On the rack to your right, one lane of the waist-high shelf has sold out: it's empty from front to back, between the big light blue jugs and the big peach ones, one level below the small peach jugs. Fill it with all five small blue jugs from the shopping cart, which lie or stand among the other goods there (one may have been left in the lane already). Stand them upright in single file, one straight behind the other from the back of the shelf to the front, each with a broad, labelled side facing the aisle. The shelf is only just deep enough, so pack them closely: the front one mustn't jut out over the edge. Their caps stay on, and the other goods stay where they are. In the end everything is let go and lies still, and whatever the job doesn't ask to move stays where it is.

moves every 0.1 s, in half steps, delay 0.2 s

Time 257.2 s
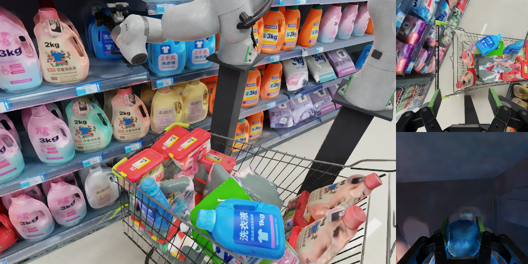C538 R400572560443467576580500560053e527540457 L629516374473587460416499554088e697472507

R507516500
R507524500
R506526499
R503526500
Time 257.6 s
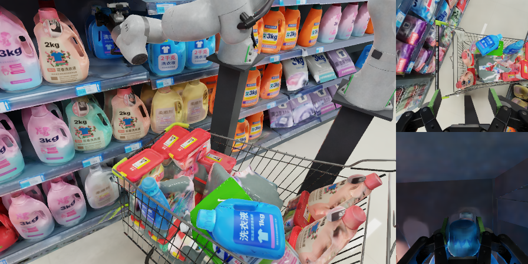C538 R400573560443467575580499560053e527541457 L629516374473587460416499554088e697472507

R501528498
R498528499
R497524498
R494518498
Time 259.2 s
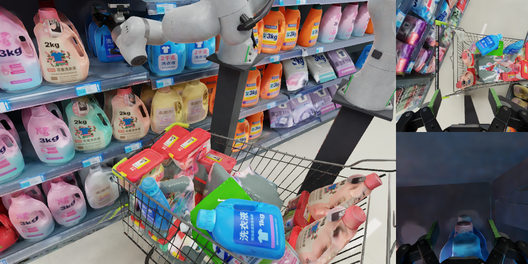C538 R401572560445464575581501559088e527542457 L629516374473587460416499554088e697472507

R499524502
R498510503
R498502503
R498500503
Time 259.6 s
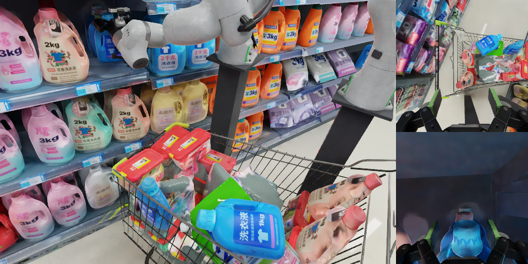C538 R401577559443467576580500560088e527543457 L629516374473587460416499554088e697472507

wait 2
R514496478
R531494451
R549492427
R563490410
R578490406
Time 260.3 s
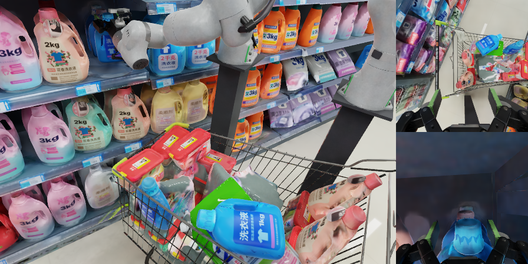C538 R401577556443467575579501561088e530542457 L629516374473587460416499554088e697472507

R588488410495506496500
R590486417494508495500
R589486422493508492500
R587488425490510490500e578406488
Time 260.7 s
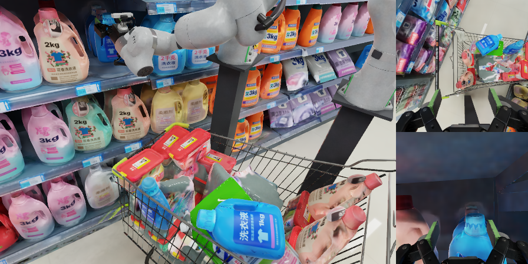C538 R408577541441465573578501563088e540539454 L629516374473587460416499554088e697472507

R587490428488510489500e580406492
R586490426487508488500
R587490425483506485500
R587492428481506481500
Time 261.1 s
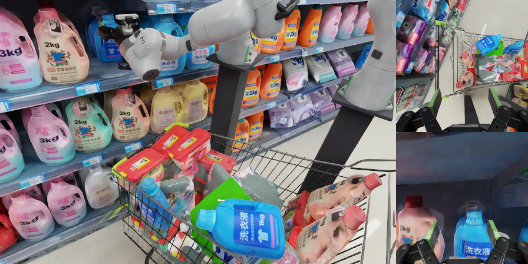C538 R416576528441469575578501562088e550531453 L629516374473587460416499554088e697472507

R589494429478506479500e572376513
R586500429475504477500e569374521
R580502427473498476500
R577506428473496473500
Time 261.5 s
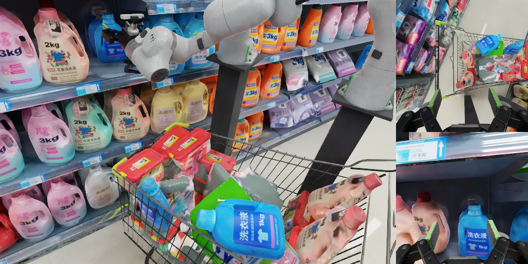C538 R424576515439479576578502563088e560521453 L629516374473587460416499554088e697472507

R572516429474490471500
R568526431472486470500
R564532433472484470500
R558536434475480470500
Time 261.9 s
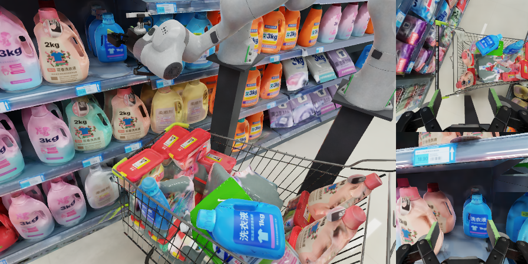C538 R431578501433493574574502568088e569510456 L629516374473587460416499554088e697472507

R555538431478476469500
R553540430479474467500
R550540428482472467500
R550538428485470467500e525430538
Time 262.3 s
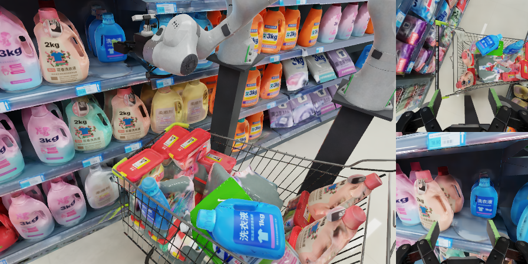C538 R436585489425510565566503575088e574502460 L629516374473587460416499554088e697472507

R550538428485470467500e521434535
R550536428486470468500
R552536429489470467500
R553538427490470466500
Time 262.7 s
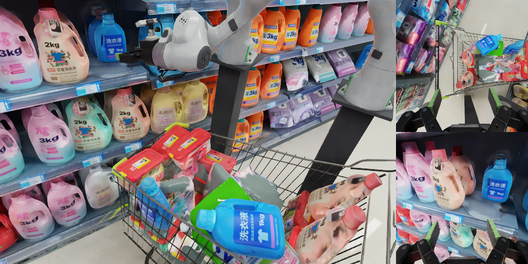C538 R440592476418525551554503584088e578498463 L629516374473587460416499554088e697472507

R553538427490470466500
R553538427492470464500
R552538429493470465500
R553538427494470464500
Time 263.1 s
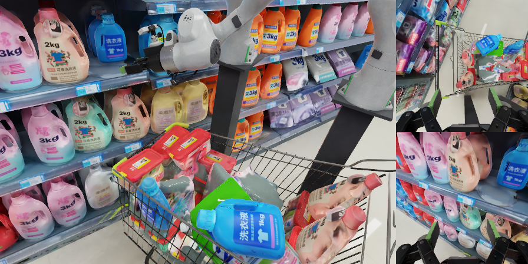C538 R444599463415539536540502592088e579496464 L629516374473587460416499554088e697472507

R551538426496468465500
R548538424496468465500
R545536421497468463500
R540536418499470464500
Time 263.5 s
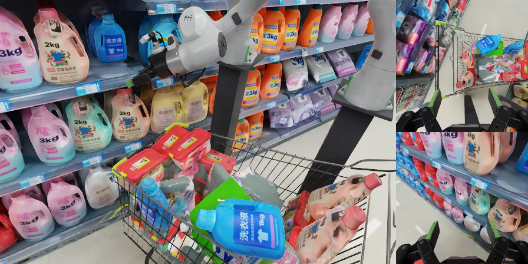C538 R450606452418553521525502597088e578494464 L629516374473587460416499554088e697472507

R540538415499470464500
R544542413500470463500
R546544413503468462500
R548542411503468462500
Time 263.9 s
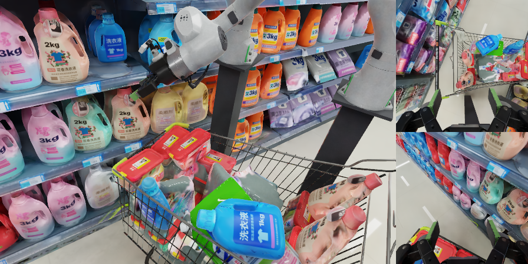C538 R454613440424565508511501599088e573493463 L629516374473587460416499554088e697472507

R547538408503466462500
R546534407502466464500
R547532405503466465500
R547528405505466466500
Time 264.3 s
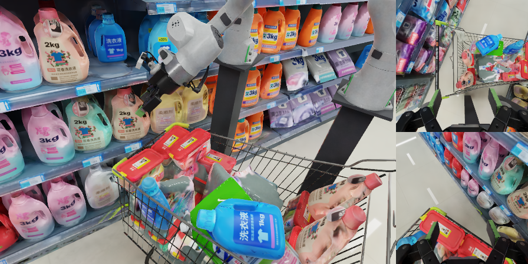C538 R458621427435576498496499600088e561491462 L629516374473587460416499554088e697472507

R548526404505466466500
R543520403506466468500
R539514402507466470500
R537510401508466471500
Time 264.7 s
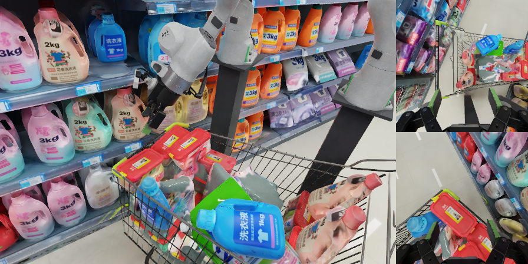C538 R464631415450586491480499598088e543488463 L629516374473587460416499554088e697472507

R536512403507466473500
R541518403510468473500
R543522407512468474500
R535516429509476481500
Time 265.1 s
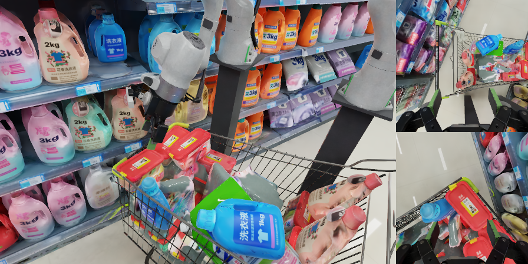C538 R468635402465593488465499594088e523487468 L629516374473587460416499554088e697472507

R532522432507478483500
R529526440508480486500
R531528441509480487500
R527522446508484489500
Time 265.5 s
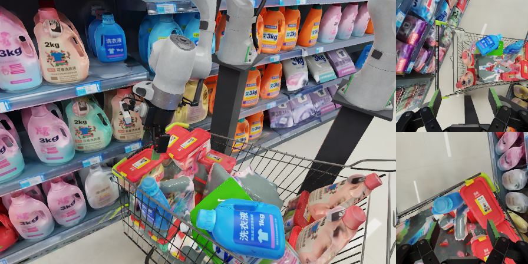C538 R471638394476596489455499589088e512491471 L629516374473587460416499554088e697472507

R524516450505486489500
R520510455504486491500
R519506460506488492500
R519504464506488492500
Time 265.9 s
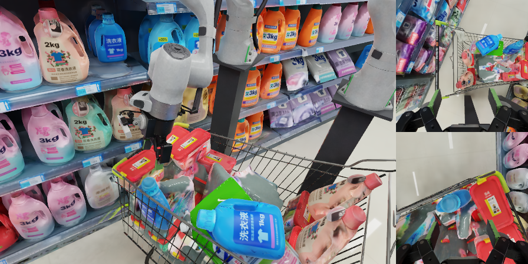C538 R474642388481598490450499586088e509496471 L629516374473587460416499554088e697472507

R520502465505490494500
R522502467505490494500
R521502468505490494500
R520500473505490494500
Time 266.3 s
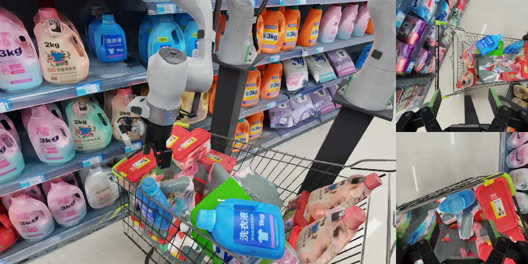C538 R474644385484598492447498585088e507499471 L629516374473587460416499554088e697472507

R518496476502492494500
R516494482501494496500
R516492485501496496500
R516492485502496497500
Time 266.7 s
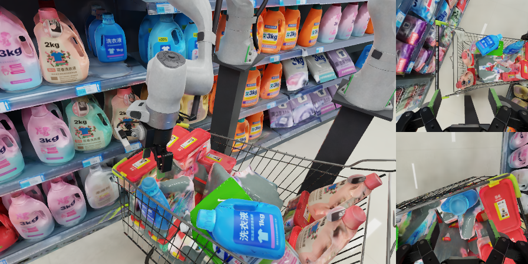C538 R475645384485599492445498583088e506501470 L629516374473587460416499554088e697472507

R516490485502496497500
R515492486
R509494491
hold
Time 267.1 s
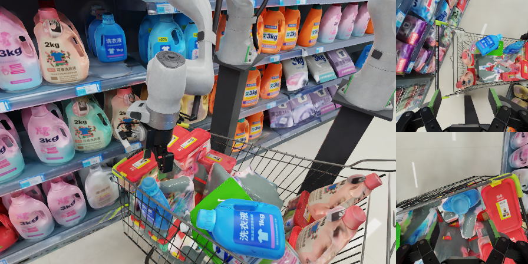C538 R476644382486599493444498583088e506501470 L629516374473587460416499554088e697472507

hold
R498504503
R500502503
hold
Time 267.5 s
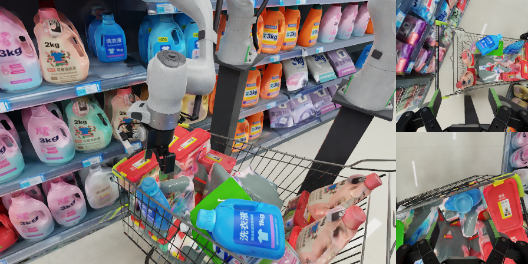C538 R477644382487599493443498582088e506501470 L629516374473587460416499554088e697472507

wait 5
R495528496
R489552495500498500500
R489556495
R486564492
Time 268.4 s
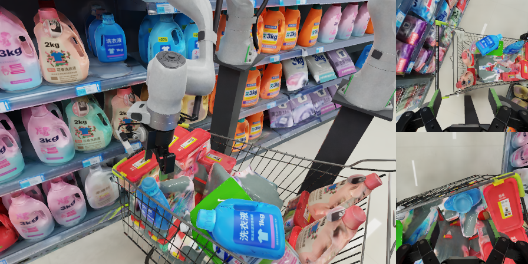C538 R477645382487599493443498582088e505503470 L629516374473587460416499554088e697472507

R484562491
R483556490
R483548490
R484540488
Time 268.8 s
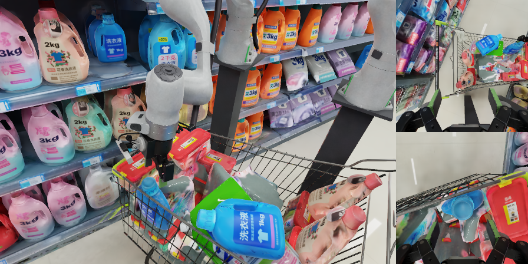C538 R476654382489599494443498582088e504510469 L629516374473587460416499554088e697472507

R485532489
R488526489
R488524489
R490522490
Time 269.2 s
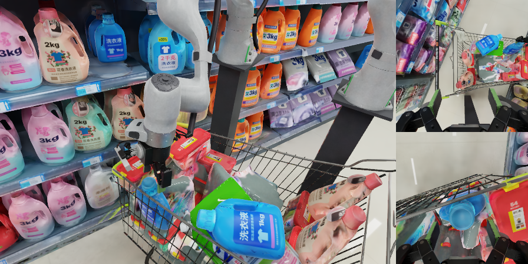C538 R475659382489599494444499583088e504515468 L629516374473587460416499554088e697472507

R490520493
R490516493
R492514494
R492510494
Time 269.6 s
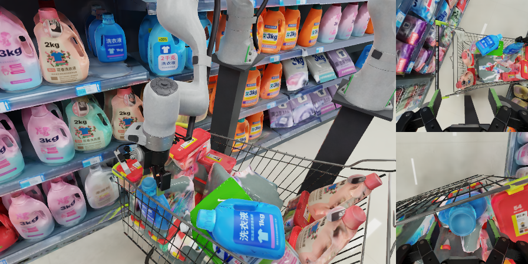C538 R475661381489599494444499583088e504518468 L629516374473587460416499554088e697472507

R492508494
R492506494
R494506495
R494506495
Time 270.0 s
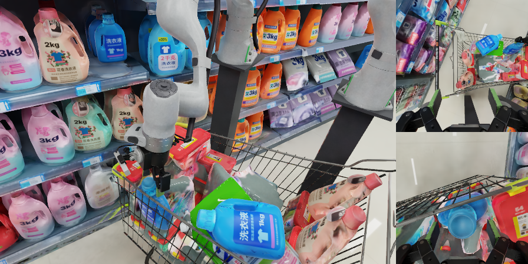C538 R475662381489599494444499583088e504519467 L629516374473587460416499554088e697472507

R494506495
R495504496
R498504496
hold
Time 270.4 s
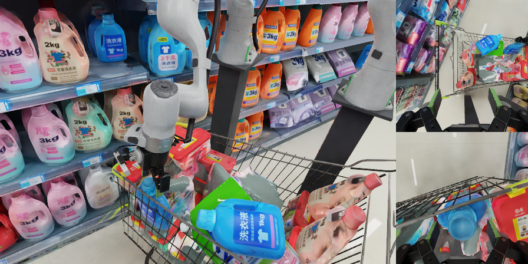C538 R474663381488599493443498582088e504519467 L629516374473587460416499554088e697472507

hold
hold
hold
hold
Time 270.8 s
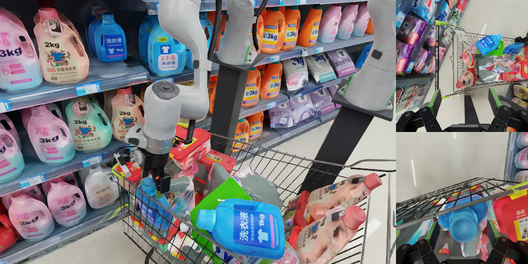C538 R474663380487599493442498582088e505519466 L629516374473587460416499554088e697472507

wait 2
R500500503501500498460
R500500503501500498460
R500500503501500498460
R500500503501500498460
R502500501501500498460
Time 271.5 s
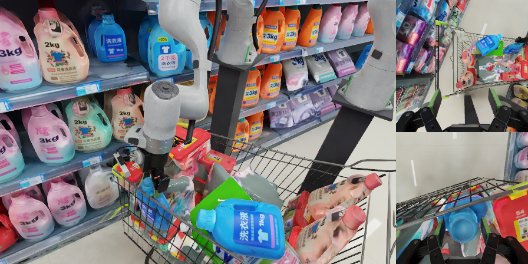C538 R474663380487599493443498582053e505520466 L629516374473587460416499554088e697472507

R502500501501500498460
R502500501501500498460
hold
R518492493
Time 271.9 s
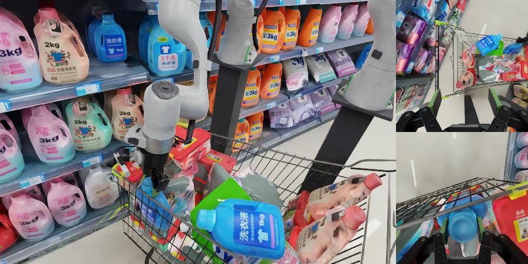C538 R474663380487599493443498582053e505519466 L629516374473587460416499554088e697472507

R533484485
R544466477
R553450472
R560428469
R563408464
R557366462
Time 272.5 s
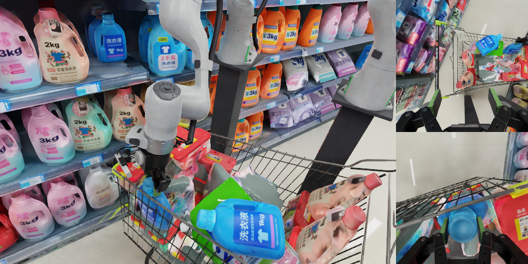C538 R476662380487599495442496581053e506518466 L629516374473587460416499554088e697472507

R552330463494502498490
R544346470492502497490
R536332482494502498490
R522326501
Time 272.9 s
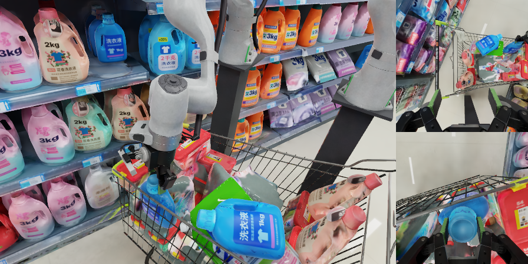C538 R480651375488599494442498581053e508511466 L629516374473587460416499554088e697472507

R507358515
R497346520
R496334522
R499318529498502503490
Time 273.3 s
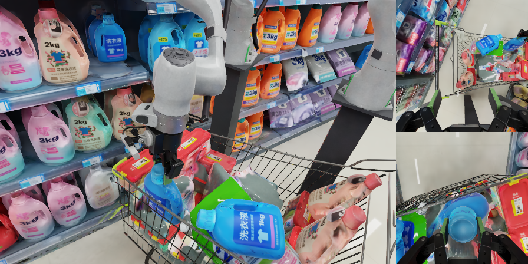C538 R483635372489599493443500582053e509499469 L629516374473587460416499554088e697472507

R501346526
R500340534498504506490
R491350567497516508490
R482352593496528512490
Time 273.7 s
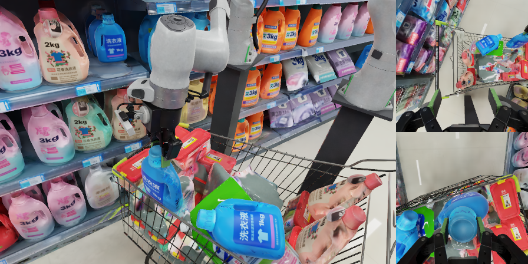C538 R482618373489599492444501583053e511488474 L629516374473587460416499554088e697472507

R485378585497526510490
R480398595495530514490
R477416597494534515490
R474426597491536516490
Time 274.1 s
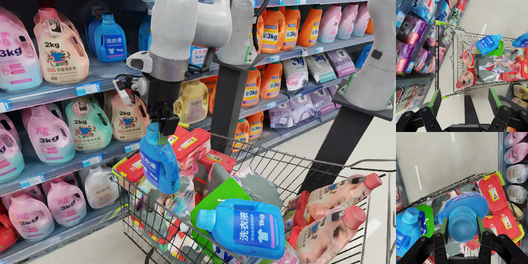C538 R479606382486599493453499588053e513477481 L629516374473587460416499554088e697472507

R469428601491538519490
R467424602492538521490
R467420597494536522490
R468418595492536524490
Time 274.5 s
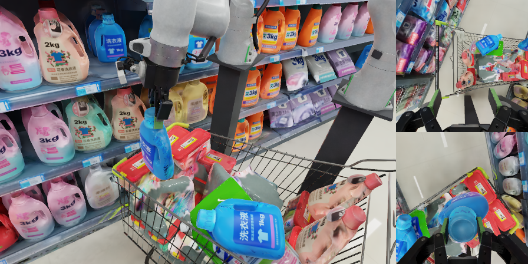C538 R476605395482598495471499596053e517469487 L629516374473587460416499554088e697472507

R468416595492538524490
R468418591492536524490
R468418595494536525490
R468418595494536525490
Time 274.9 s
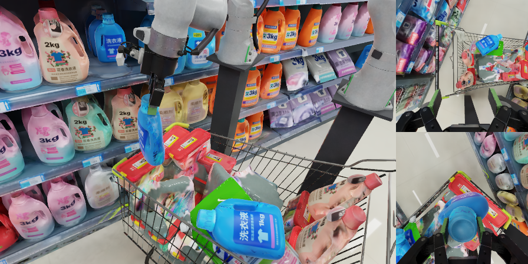C538 R471602409475597500490497599053e521464491 L629516374473587460416499554088e697472507

R468418591492534524490
R467418592495536524490
R467416597495536524490
R467418592497534525490
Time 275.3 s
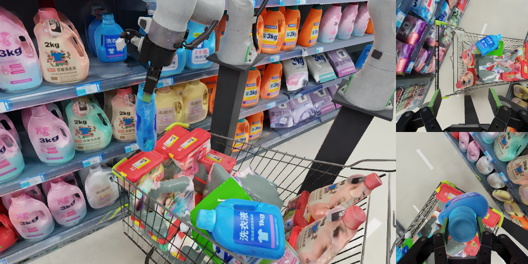C538 R467599422469595506508497600053e524459496 L629516374473587460416499554088e697472507

R467418597497536525490
R467418600500536524490
R469418594500534524490
R468418595501536523490
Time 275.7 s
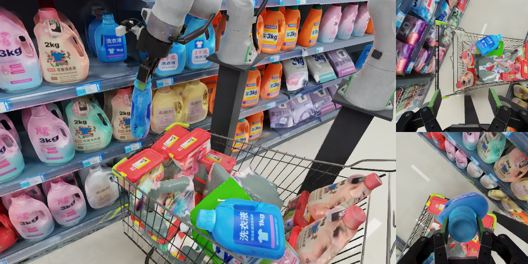C538 R462596435465593513527497596053e527456500 L629516374473587460416499554088e697472507

R467418597500536524490
R467420592501534523490
R465420596502534524490
R465420598502534524490
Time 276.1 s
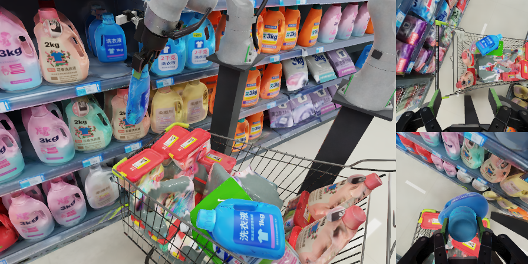C538 R458593448463590523545496589053e529454505 L629516374473587460416499554088e697472507

R466420594502534524490
R466420594505534524490
R467422597505534524490
R467424592505532524490
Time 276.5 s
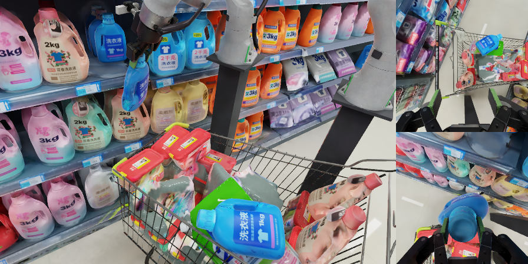C538 R454590461464587533561495579053e529452508 L629516374473587460416499554088e697472507

R465424596506534522490
R464424597506534522490
R466424594506532522490
R472430569504522518490
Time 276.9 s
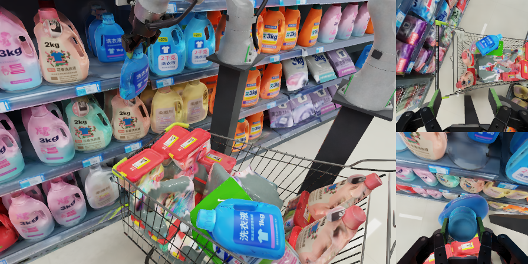C538 R450587474467584544574495567053e530451510 L629516374473587460416499554088e697472507

R476432560504520518490
R477434552504518518490
R478436551505518516490
R476436547504516515490
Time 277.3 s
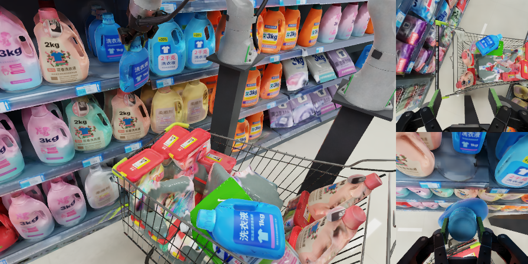C538 R448585483470581550582495557053e529451512 L629516374473587460416499554088e697472507

R475436541502512514490
R476438537502512514490
R476438532502510514490
R478438531502510514490
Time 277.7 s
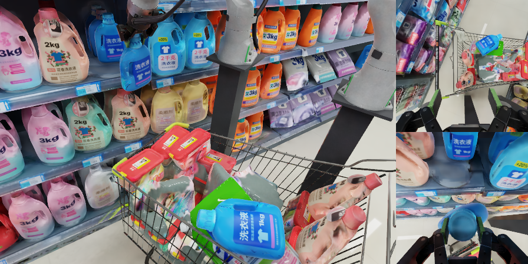C538 R446584488472579554586495551053e529451512 L629516374473587460416499554088e697472507

R479440529502510514490
R481440526501508513490
R482442524502506511490
R483444520502504511490
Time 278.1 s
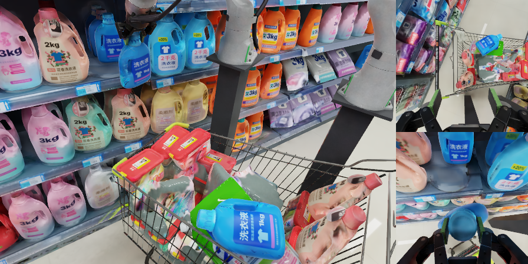C538 R445583491473578556588496548053e529451512 L629516374473587460416499554088e697472507

R485444517502504511490
R486444512499504512490
R485444511499504512490
R485446511499502512490
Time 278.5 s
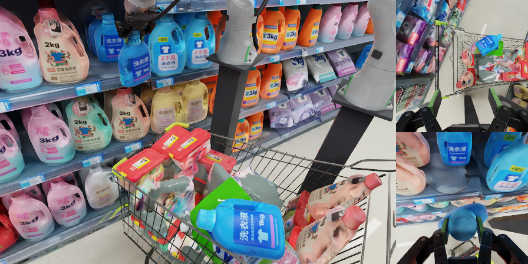C538 R445583492474578557588496547053e529451513 L629516374473587460416499554088e697472507

R486446512500502510490
R487450511500500510490
R490458507500500510490
R493472502500498507490
